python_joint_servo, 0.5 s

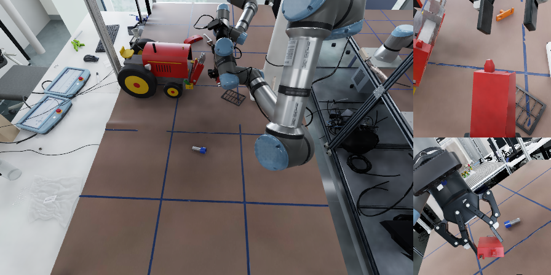R joints 25 -58 95 -14 111 43, 329 69 281, 2 92 -38, 82 -24 -52, 52. L joints -36 -100 -123 -116 -123 7, 332 196 236, -1 -45 -90, -100 -7 4, 49. Camera 375 1114 1009, 2 -56 -83, -100 -3 0
right.servo_j([0.429, -1.007, 1.666, -0.248, 1.946, 0.758])
right.gripper.move(0.052)
left.servo_j([-0.623, -1.747, -2.154, -2.028, -2.149, 0.123])
left.gripper.move(0.049)

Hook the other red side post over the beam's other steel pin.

right.servo_j([0.443, -0.993, 1.656, -0.246, 1.979, 0.748])
right.gripper.move(0.051)
left.servo_j([-0.626, -1.761, -2.155, -2.036, -2.150, 0.101])
left.gripper.move(0.009)
